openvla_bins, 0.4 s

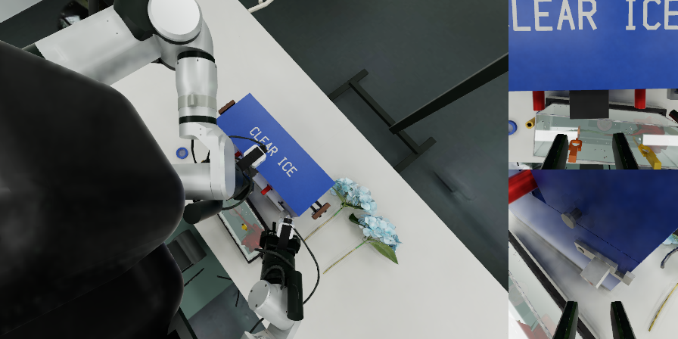R 81 183 732, 13 -54 83, 98 19 -3, 30. L -41 25 652, 24 1 97, 65 74 -16, 41. Camera 894, 0 -22 -98

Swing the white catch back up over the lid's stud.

127 126 131 155 120 168 0 128 128 128 128 128 128 115
